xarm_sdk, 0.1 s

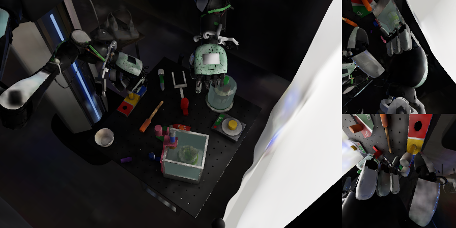R 275 -13 88, -14 22 -97, -86 -50 1, 37, tips 42 104 68, 45 41 75, 24 75 5, 38 75 -8, 53 71 -22. L 497 79 193, -37 -32 -87, 66 -75 0, 37, tips 21 -104 76, 22 -42 78, 16 -73 12, 32 -74 0, 49 -73 -10. Camera 724 -396 902, -28 41 -87, 82 57 0
right.set_servo_cartesian([274.8, -12.8, 88.0, 179.4, 14.8, -59.9])
right.set_gripper_position(322)
right.move_thumb(41.9, 104.1, 68.1)
right.move_index(44.6, 41.4, 74.6)
right.move_middle(24.3, 74.7, 5.0)
right.move_ring(37.6, 74.8, -8.4)
right.move_little(52.6, 71.2, -21.9)
left.set_servo_cartesian([496.7, 78.5, 192.9, -179.8, 29.5, 41.6])
left.set_gripper_position(332)
left.move_thumb(20.6, -103.9, 76.0)
left.move_index(22.0, -41.7, 77.6)
left.move_middle(16.1, -73.3, 12.5)
left.move_ring(32.2, -74.0, 0.1)
left.move_little(49.2, -72.9, -10.0)

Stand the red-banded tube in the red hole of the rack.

right.set_servo_cartesian([274.7, -13.3, 87.8, 179.4, 14.8, -59.9])
right.set_gripper_position(395)
right.move_index(44.6, 41.1, 74.6)
left.set_servo_cartesian([496.7, 78.7, 192.9, -179.8, 29.5, 41.6])
left.set_gripper_position(387)
left.move_thumb(20.7, -103.1, 75.8)
left.move_index(22.0, -41.9, 77.5)
